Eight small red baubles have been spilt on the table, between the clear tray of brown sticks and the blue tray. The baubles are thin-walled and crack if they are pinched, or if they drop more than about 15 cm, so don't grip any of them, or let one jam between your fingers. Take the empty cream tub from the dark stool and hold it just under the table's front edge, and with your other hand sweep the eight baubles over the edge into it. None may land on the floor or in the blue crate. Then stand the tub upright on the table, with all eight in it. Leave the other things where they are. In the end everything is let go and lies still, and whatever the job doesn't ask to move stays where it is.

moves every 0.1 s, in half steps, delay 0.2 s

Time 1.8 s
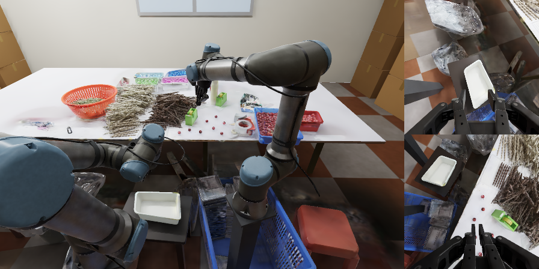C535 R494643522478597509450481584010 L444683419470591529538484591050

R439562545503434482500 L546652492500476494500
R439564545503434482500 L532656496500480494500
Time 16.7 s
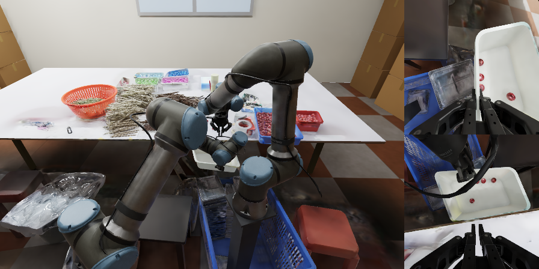C535 R528688521500600500401500516010 L524723482468588534514469594007

R471498627500484500500
R473502620500484500500
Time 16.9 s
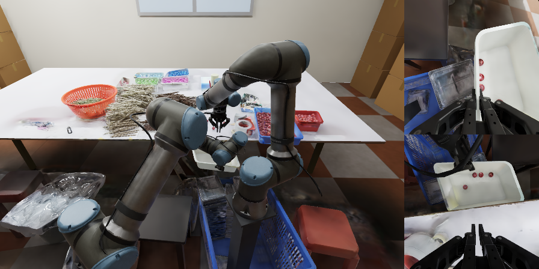C535 R526688529500600500401500513010 L524723482468588534514469594007

R478504603500486500500
R485508578500490500500
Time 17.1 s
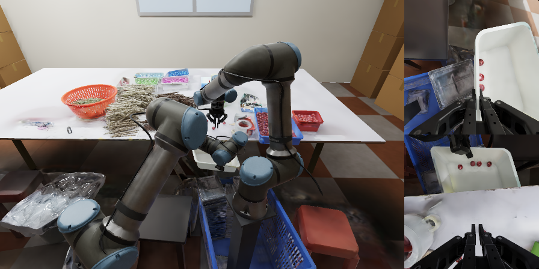C535 R524688541500600500400500507010 L524723482468588534514469594007

R486514563
R493512532
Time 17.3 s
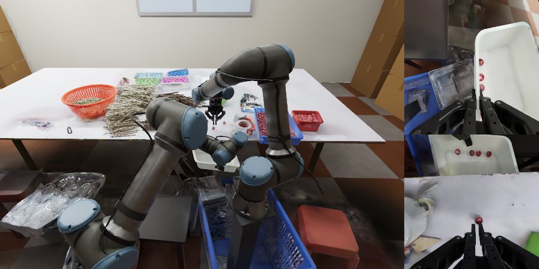C535 R522688550500600500400500503010 L524723482468588534514469594007

R498506513
hold
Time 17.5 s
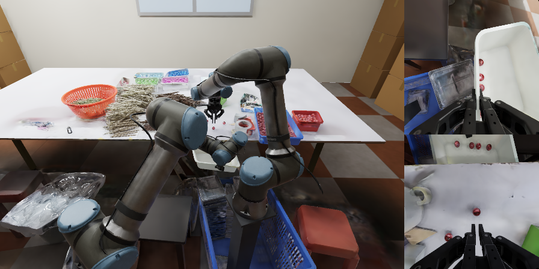C535 R521689553500600500400500503010 L524723482468588534514469594007

hold
hold
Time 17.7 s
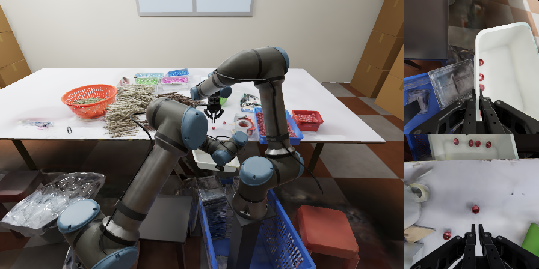C535 R521689553500600500400500503010 L524723482468588534514469594007

R502516499
R503534497
R501536483
R500526468
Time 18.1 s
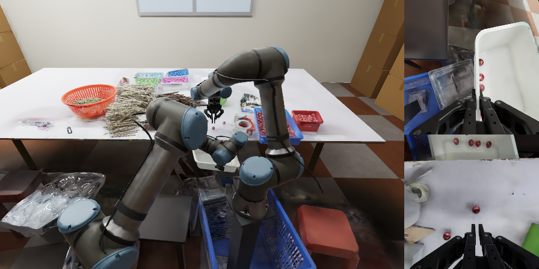C535 R521693553500600500400500503010 L524723482468588534514469594007

R498510453
R497502444
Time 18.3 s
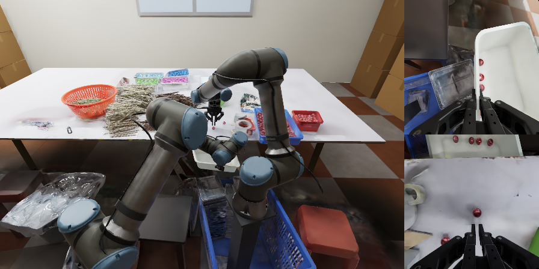C535 R521695550500600500400500503010 L524723482468588534514469594007

R496498422
R496498407
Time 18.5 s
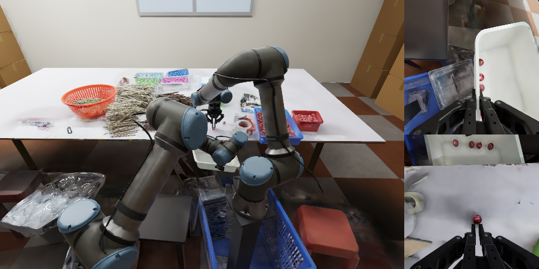C535 R521695546500600500400500503010 L524723482468588534514469594007

R495498390
R495498386
